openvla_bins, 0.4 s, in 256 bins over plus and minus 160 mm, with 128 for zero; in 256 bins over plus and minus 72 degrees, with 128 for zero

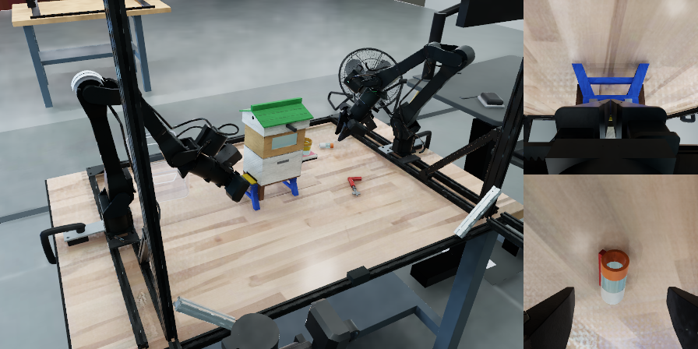R 271 -139 1524, -54 72 43, 3 53 -85, 47. L -55 30 1228, 65 33 69, -54 -44 72, 0. Camera 731, 0 -85 -52

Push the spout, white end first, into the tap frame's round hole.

116 140 135 129 128 128 102 128 128 128 128 128 128 1
